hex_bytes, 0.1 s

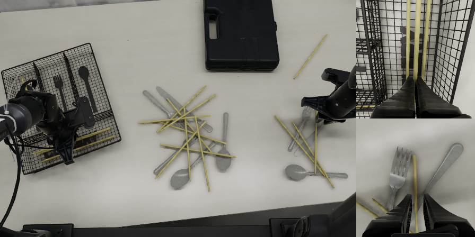R 408 806 320, 0 100 -2, 97 0 -23, 15. L -268 805 252, 0 100 -1, 36 -1 -93, 3. Camera 849, 2 93 37, 100 -2 0

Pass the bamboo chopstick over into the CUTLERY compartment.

801800860800800800D8A8037FD841800800800FFF
